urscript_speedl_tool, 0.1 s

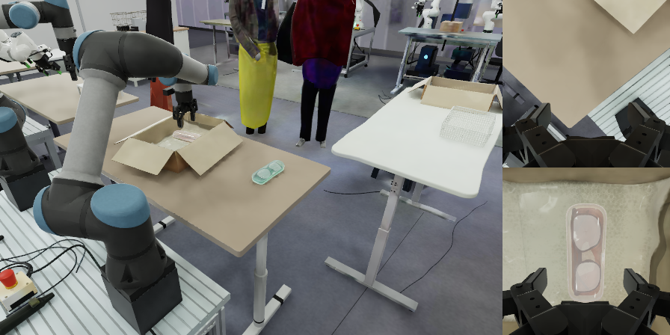R -296 562 1329, 0 100 -1, 47 1 88, 85. L -740 350 1337, -1 100 2, 17 2 -98, 85. Camera 664, 0 52 86, 100 0 0

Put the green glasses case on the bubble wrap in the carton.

speedl(in_tool([0.005, 0.000, -0.058, 0.00, 0.00, 0.00]), a=5) # right
rq_move(1) # right
speedl(in_tool([0.000, 0.000, 0.000, 0.00, 0.00, 0.00]), a=5) # left
rq_move(0) # left
